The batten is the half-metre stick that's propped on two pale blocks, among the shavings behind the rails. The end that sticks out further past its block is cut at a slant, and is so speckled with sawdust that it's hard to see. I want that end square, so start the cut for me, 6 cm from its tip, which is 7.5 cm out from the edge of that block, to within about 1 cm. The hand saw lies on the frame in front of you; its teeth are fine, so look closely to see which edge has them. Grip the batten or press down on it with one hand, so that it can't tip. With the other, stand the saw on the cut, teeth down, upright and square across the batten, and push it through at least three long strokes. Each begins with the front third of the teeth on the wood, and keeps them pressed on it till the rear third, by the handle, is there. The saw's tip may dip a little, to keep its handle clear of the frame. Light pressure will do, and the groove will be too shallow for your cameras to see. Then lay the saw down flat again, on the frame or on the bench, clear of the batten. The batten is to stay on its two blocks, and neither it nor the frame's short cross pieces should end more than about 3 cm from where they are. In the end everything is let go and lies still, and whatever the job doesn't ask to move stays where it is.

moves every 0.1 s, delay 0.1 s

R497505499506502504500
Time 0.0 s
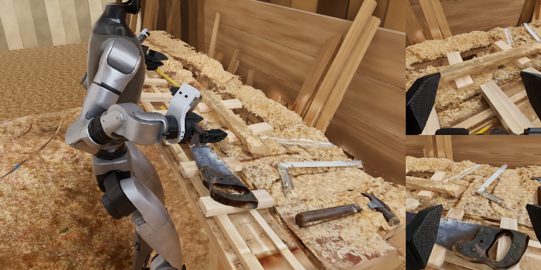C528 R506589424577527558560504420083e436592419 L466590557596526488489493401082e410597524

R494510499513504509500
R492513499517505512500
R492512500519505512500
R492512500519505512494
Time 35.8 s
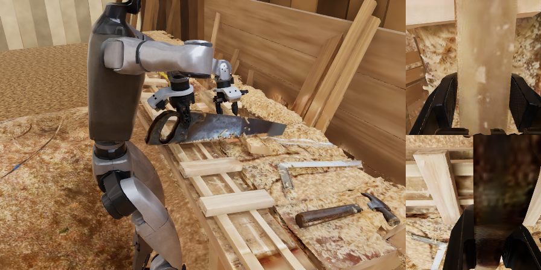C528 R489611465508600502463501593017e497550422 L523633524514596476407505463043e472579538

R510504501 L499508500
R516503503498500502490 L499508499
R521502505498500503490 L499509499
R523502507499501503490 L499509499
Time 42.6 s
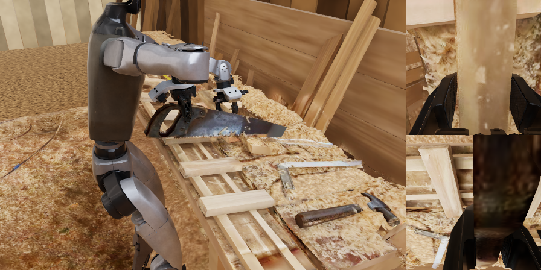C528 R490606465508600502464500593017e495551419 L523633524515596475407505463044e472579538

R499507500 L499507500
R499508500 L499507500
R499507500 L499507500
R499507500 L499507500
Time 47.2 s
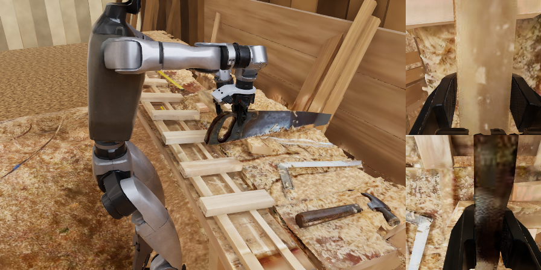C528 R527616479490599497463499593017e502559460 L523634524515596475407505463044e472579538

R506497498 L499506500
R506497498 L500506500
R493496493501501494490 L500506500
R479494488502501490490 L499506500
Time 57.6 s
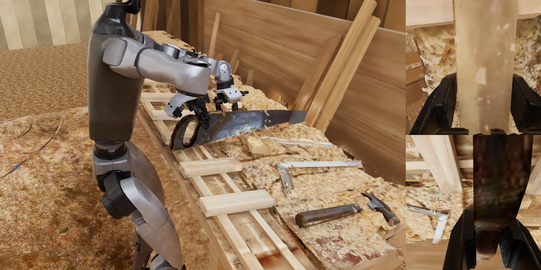C528 R502610468525597508464501593017e495556419 L523634524515596476407505463044e472579538

R479482493496500513490 L499505500
R476485494498500509490 L499505500
R477487495499500505490 L499505501
R482489496500499503490 L499505500
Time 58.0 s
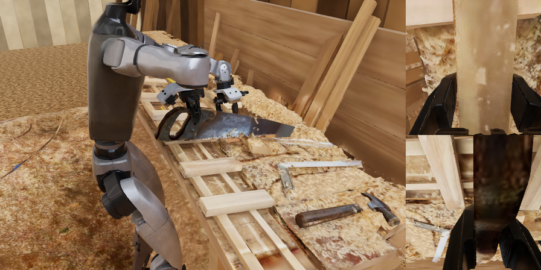C528 R494605465510599503464501593017e495552419 L523634524515596476407505463044e472579538

R485491497 L499505500
R491493499500499501490e498489500 L499505501
R495497500e500490501 L499505500
R499501501 L499505500
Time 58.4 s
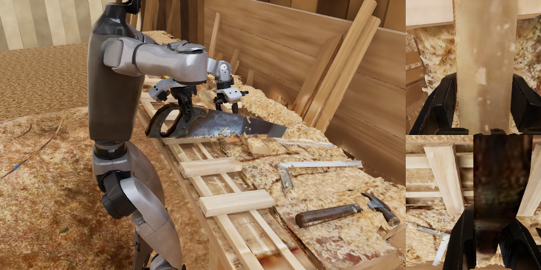C528 R490603464508600502463501593017e494551418 L523634524515596476407505463044e472579538

R500504500 L499505500
R501505500 L499505500
R501506501 L499505500
R500506501 L499505500
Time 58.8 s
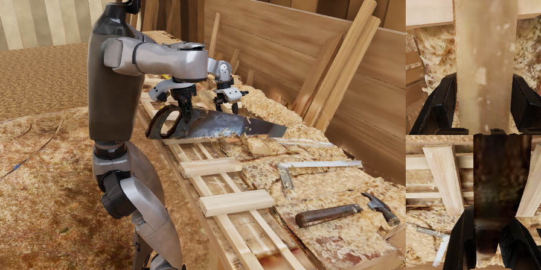C528 R490605464508600502464501593017e494550418 L523634524515596476407505463044e472579538

R500506501 L499505500
R500506500 L499505500
R500506500 L499505500
R500504500e501496502 L499505500
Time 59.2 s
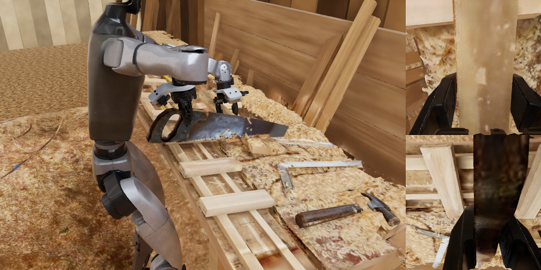C528 R490607464509600502464501593017e495551418 L523634524515596476407505463044e472579538

R500502501e501495502 L499505501
L499505500
L499505500
L499505500
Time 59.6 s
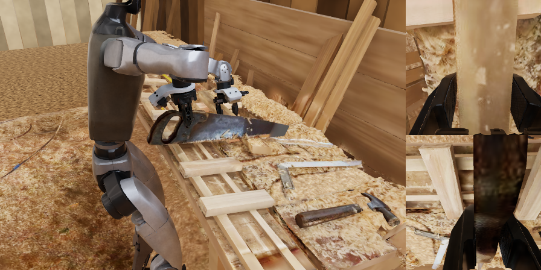C528 R490608464508600502464501593017e495550419 L523634524515596476407505463044e472579538

L499505500
L499505501
L499505500
R505503502 L499505500
R510507503 L499505501
R517507505500500501490 L499505500
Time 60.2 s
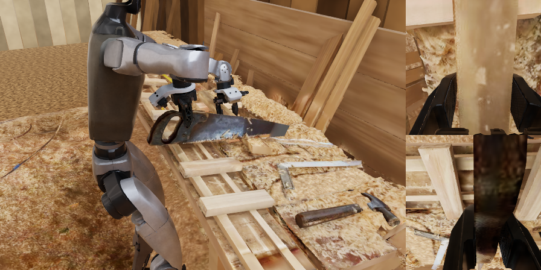C528 R491609465508600502464501593017e495551420 L523634524515596476407505463044e472579538

R521505507 L499505500
R524502508499500502490 L499505501
R524501509499501503490 L499505500
R525500509 L499505500
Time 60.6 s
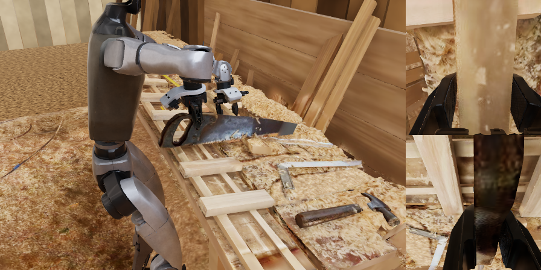C528 R499610467506600501463501593017e497551422 L523634524515596476407505463044e472579538

R525500509500501502490 L499505501
R525500508500500502490 L499505501
R525500509500500502490 L499505500
R525499509500501502490 L499505500
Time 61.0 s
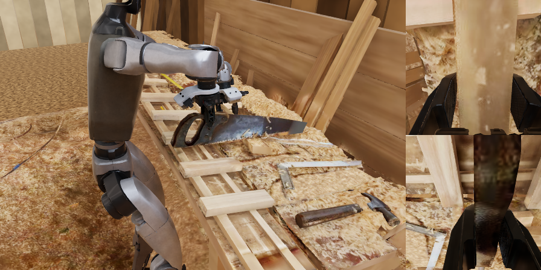C528 R507612470503600499463502593017e500552427 L523634524515596476407505463044e472579537

R525499510500501502490 L499505501
R526499510500501502490 L499505501
R527499509500501502490 L499505500
R527498509500502502490 L499505500
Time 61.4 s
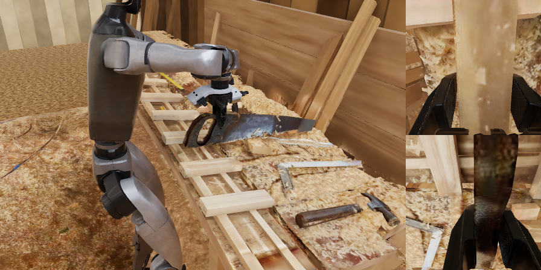C528 R515613473500600498462502593017e502553434 L523634524515596476407505463044e472579537

R526498509500502502490 L499505501
R518498505 L499505500
R517498504501502501490 L499505501
R516498505501501501490 L499505501
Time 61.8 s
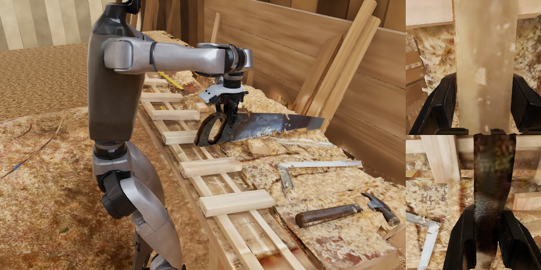C528 R521613475496600497462502592017e504555441 L523634524515596476407505463044e472579537

R518499505500502501490 L499505500
R513498502 L499505500
R512498502 L498505500
R511499502 L498505500
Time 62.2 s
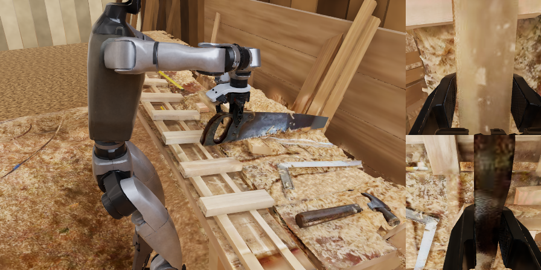C528 R524614476494600497462501593017e504556446 L523634524515596476407505463044e472579537

R512499502500502500490 L498505501
R510499502 L498505501
R510499501 L498505501
R510499500 L499505501
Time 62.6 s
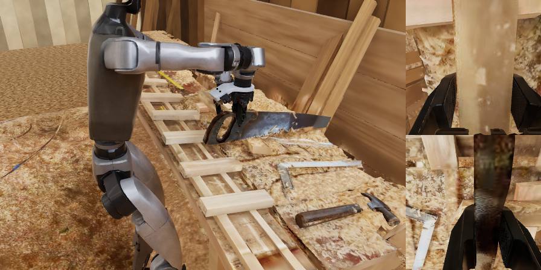C528 R526614478493600497462500593017e504557451 L523634524515596476407505463044e472579537

R510499500499501500490 L498505501
R508499499e496502520 L498505501
R506499496 L498505500
R504499496e501500497 L498505501
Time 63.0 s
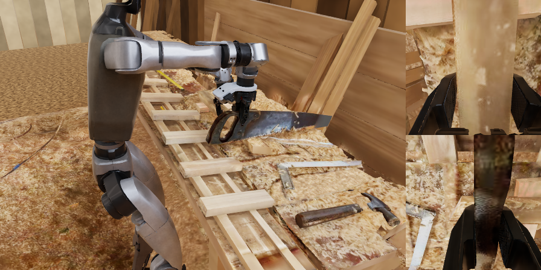C528 R528614479492600498463499593017e503558459 L523634524515596476407505463044e472579537

R504499496e501499495 L498505501
R504499497e502499493 L498505501
R504499497e502500492 L498505501
R504499497e502500492 L498505501
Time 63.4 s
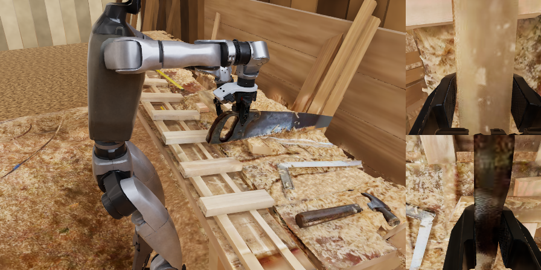C528 R528614479492600498462499593017e502557460 L523634524515596476407505463044e472579537

R504499497e503501491 L498505501
R503499497e503501491 L498505501
R504499498e503502490 L498505501
R504499498e503502490 L498505501
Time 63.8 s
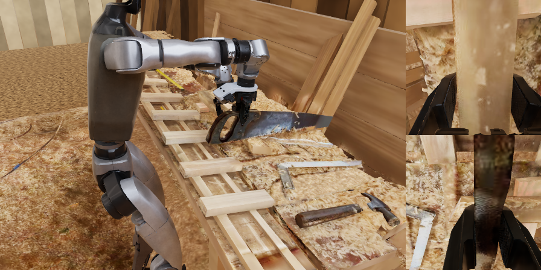C528 R528614479492600498463499593017e502557460 L523634524515596476407505463044e472579537

R504499497e503502489 L498505501
R504499498e503502489 L498505501
R504499498e503502489 L498505501
R504499498e503503488 L498505501
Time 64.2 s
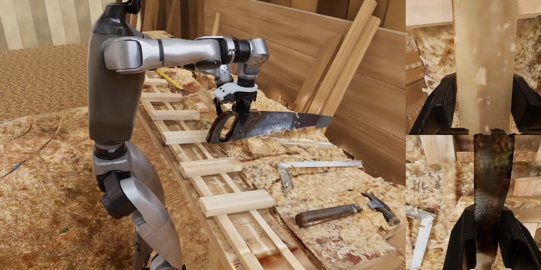C528 R528614479492600498463499593017e502557461 L523634524515596476407505463044e472579537

R504499498e503503488 L498505501
R504499498e503503488 L498505501
R502492497 L498505501
R500485496 L498505501
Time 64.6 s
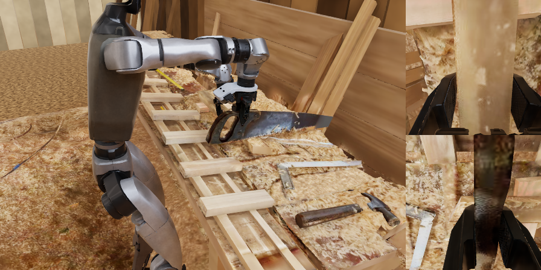C528 R528614479492600498463499593017e502556459 L523634524515596476407505463044e472579537

R493477486503505496490 L499503500501500500490
R487472483510509494490e502444419 L500500500
R482478491507505493490e495454437 L500500500500500500490
R476491498510505495490 L499501500500500500514
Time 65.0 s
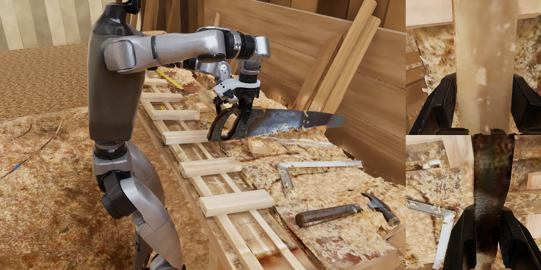C528 R528607470495600500472499596017e503548444 L523634524515596476407506463044e472579538

R484497495513510494490 L500501500500500500511
R493493485515516490490 L500500500501500501533
R493492489516515489490 L504495499501501499525
R491492493517513489490 L502481502501501499515
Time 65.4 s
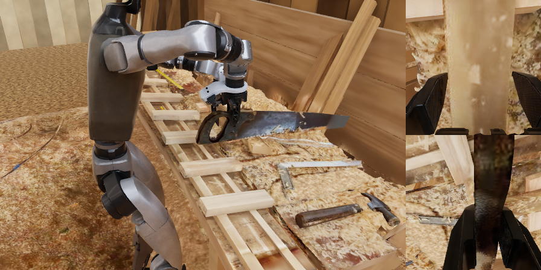C528 R520607464502599515488485598017e495542424 L521636524514596476407504462077e471579539

R492493490517514489490 L500466505
R494493489517514488490 L495457508501501496500
R494493489516514489490 L493455505501501494500
R494495489516514489490 L487458505501502491500
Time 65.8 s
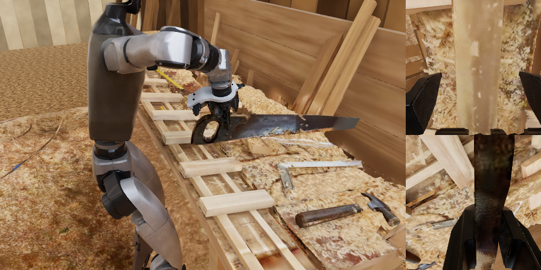C528 R515606457517594531506468594017e483542411 L518625529516596478408507462080e466576545

R495496489516514489490 L483462504502502490500
R497498491515514489490 L479465506503502488500
R498499493515514489490 L479465506503502486500
R499501494515515489490 L478466508503501484500
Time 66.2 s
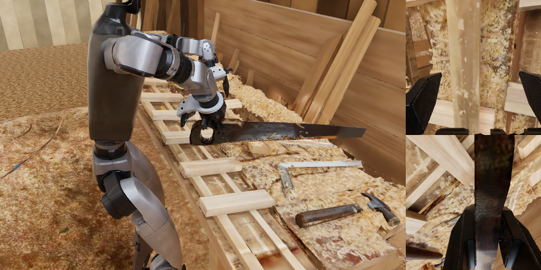C528 R512607452533585541520451585017e471543404 L508616534524595482409516463080e455572553

R500502493515516489490 L479466507503502483500
R500502494516515488490 L490474502502502487500
R500501493516515488490 L502481498501502492500
R500501492515516488490 L508489497500501495500
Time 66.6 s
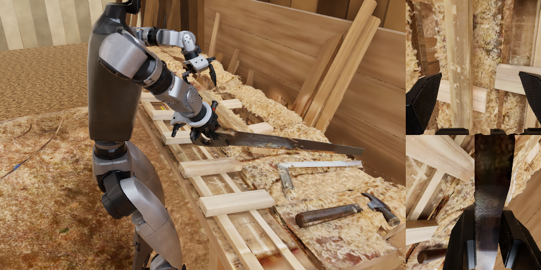C528 R510610448550573547531435569017e467543403 L502609535536592483411528465080e445569558

R500501492515516489490 L505493501501500497500
R499501491515516489490 L504495501
R498502489515517490490 L504495501
R497502486514518490490 L504495502
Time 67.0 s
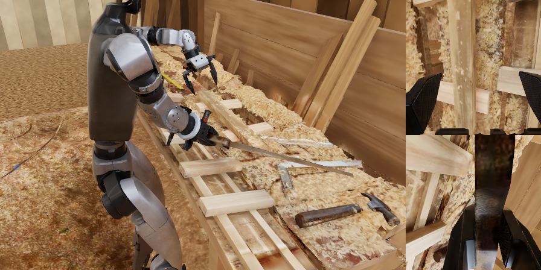C528 R509612446565559548534421550017e472546404 L502608535536592483411529465080e445569558

R497502485514519490490 L504495502
R498501483514519490490e512529501 L504495502
R500500485514519489490e502530498 L504495502
R506499487514518485490 L504495502
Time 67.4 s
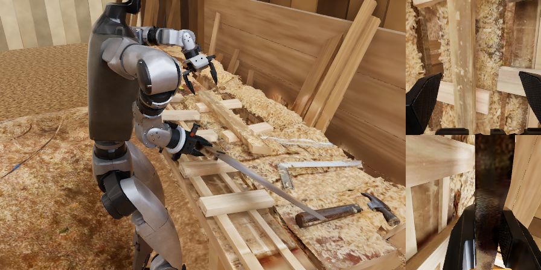C528 R504617440578550539541413529017e480556406 L502608535536592483411529465080e445569558

R510499494516516483490 L504496501
R506507491511513488490 L504496501
R504512491506509492490 L504496501
R504511494504505493490e489518498 L503497501
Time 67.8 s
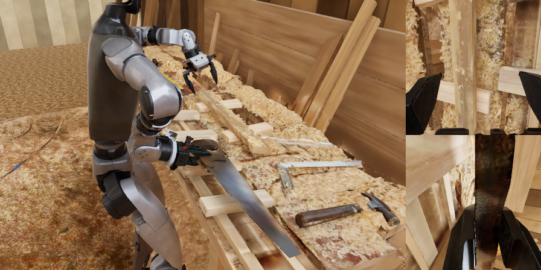C528 R505621439588534532532406510017e479567406 L502608535536592483411529465080e445568558

R503506495502503495490e487510495 L503497501
R504502498501500495490 L503498501
R507498504502498494490 L503498501
R502503502501499497490 L502498501
